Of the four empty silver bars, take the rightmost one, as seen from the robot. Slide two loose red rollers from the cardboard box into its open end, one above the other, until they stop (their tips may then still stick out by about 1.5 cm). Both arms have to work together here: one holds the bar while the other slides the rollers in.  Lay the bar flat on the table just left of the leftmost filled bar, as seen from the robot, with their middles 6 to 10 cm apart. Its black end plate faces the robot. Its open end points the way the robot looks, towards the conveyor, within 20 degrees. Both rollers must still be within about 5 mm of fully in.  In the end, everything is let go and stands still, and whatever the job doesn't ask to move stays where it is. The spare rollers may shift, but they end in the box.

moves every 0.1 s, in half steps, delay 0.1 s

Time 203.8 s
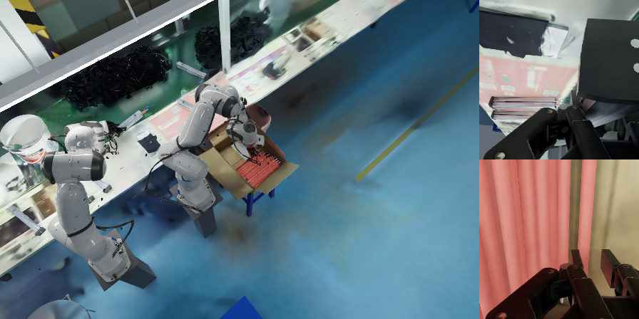C563 R526962498506600505434500575028e480799482 L342887501545570556422500563031e352770382

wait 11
R502512504
R501524503
R501524503
R503532499
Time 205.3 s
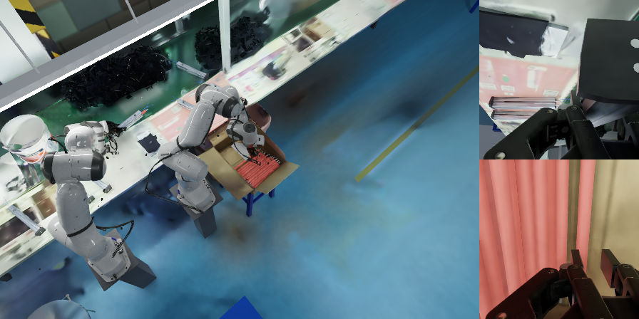C563 R526962499506600506434499575028e481800482 L342887501545570556422500563031e352770382

R504536498
R504532498
R504528498
R504520498
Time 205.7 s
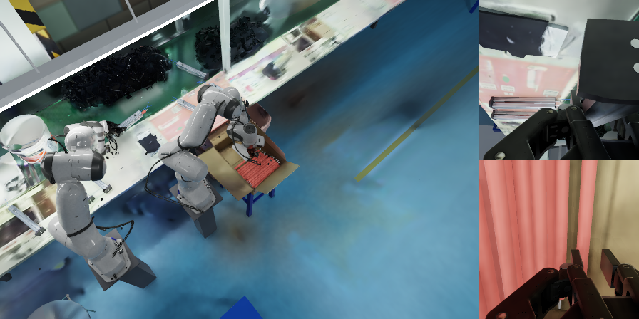C563 R526965499505600506433499574028e483802482 L342887501545570556422500563031e352770382

R503516499
R501514498
R501518498
R501524498
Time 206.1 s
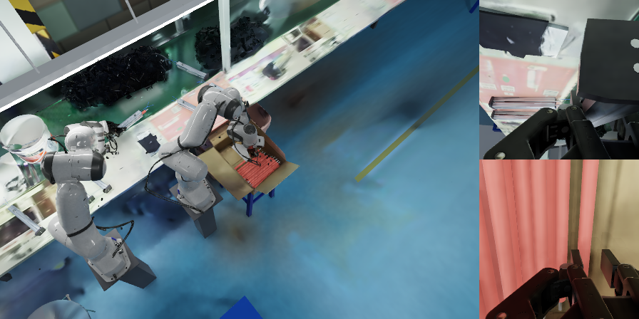C563 R526965499506600506433499575028e483803482 L342887501545570556422500563031e352770382

R501522498
R503520499
R503518499
R503516499
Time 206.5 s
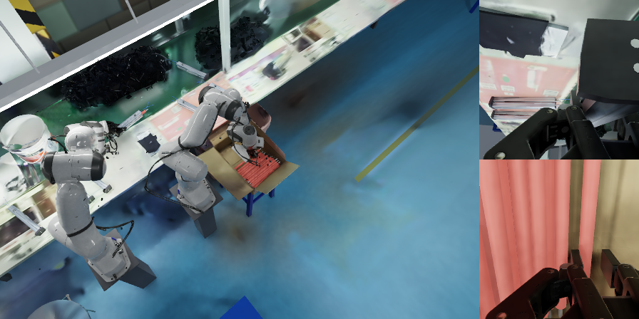C563 R526968499506600506434500575028e484805483 L342887501545570556422500563031e352770382

R503516499
R503512499
R503508499
R503506499501500498494
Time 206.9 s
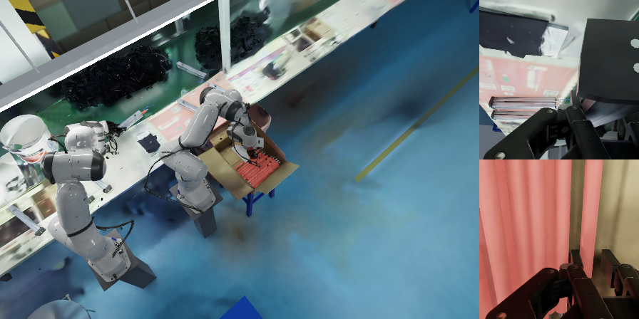C563 R526970499506600506434500575028e485807483 L342887501545570556422500563031e352770382

R501506498500500500494
R501506498
R501504498
hold
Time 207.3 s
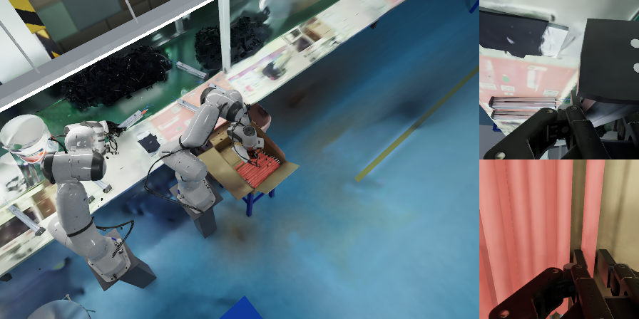C563 R526970498506600506434500575021e485807482 L342887501545570556422500563031e352770382

hold
hold
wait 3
R500500500500500500478
R500500500500500500478
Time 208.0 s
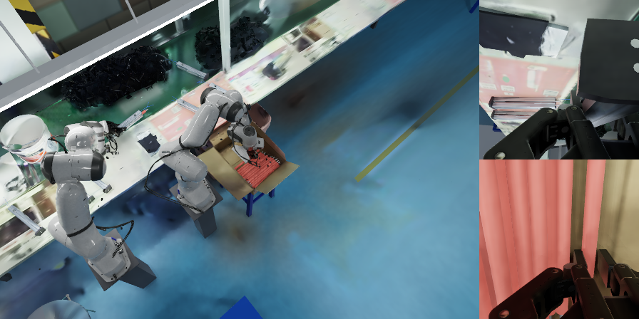C563 R526970499506600506434500575020e485807482 L342887501545570556422500563031e352770382

R498500499500502500481
R497500501500502500486
R497500501500502500486
R497500501500502500486
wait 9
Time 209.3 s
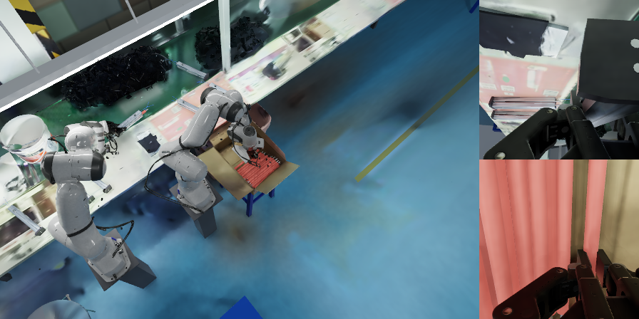C563 R526970498506600506434500575014e485807482 L342887501545570556422500563031e352770382

hold
R493472496
R490446493
R485414490
R482384491
R477360495
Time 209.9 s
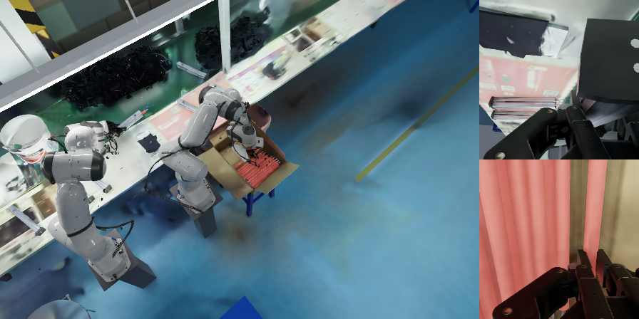C563 R526967498507600505435501576014e482804483 L342887501545570556422500563031e352770382

R472348496
R458342494501496503490
R446340491501496506490
R426338490501496506490
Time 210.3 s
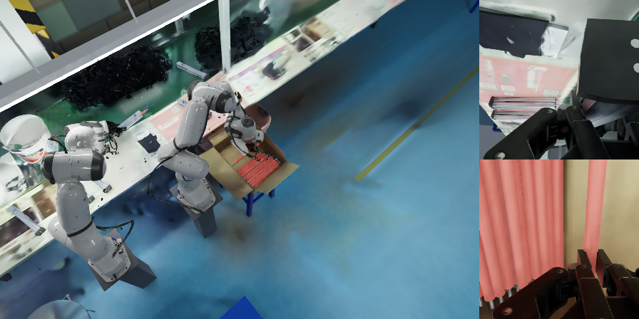C563 R525949500509599505435502576014e471789480 L342887501545570556422500563031e352770382

R412338488501496506490
R424378484501496506490
R414380485501498506490
R413378484501498506490
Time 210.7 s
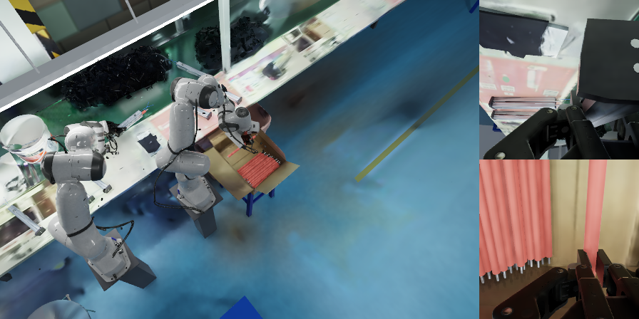C563 R516928502509599505435502576014e454771470 L342887501545570556422500563031e352770382

R403370492501498506490
R385368501505498508490
R365380513507496512490
R352394516507496514490e622436224
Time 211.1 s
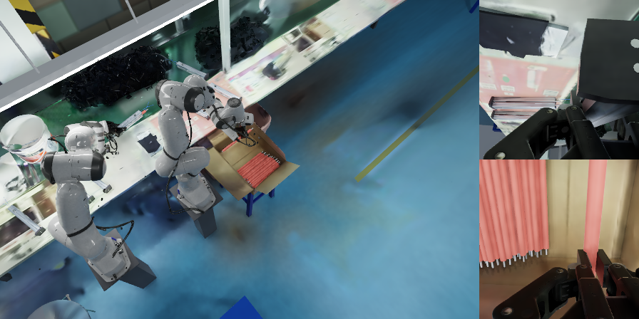C563 R508910503513599503435506575014e446760454 L342887501545570556422500563031e352770382

R375426509507496514490e630458267
R376432515506496513490e626476291
R378430523508496510490e607488317
R380426534509494508490e583496344
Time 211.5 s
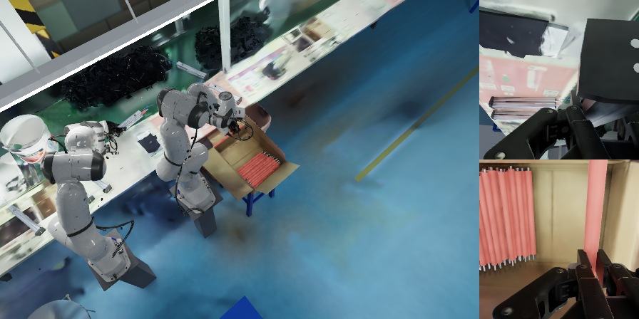C563 R496904505510599501434506575014e452755437 L342887501545570556422500563031e352770382

R390432541509494508490
R406442542507494507490
R418452538505494503490
R445466526503494499490
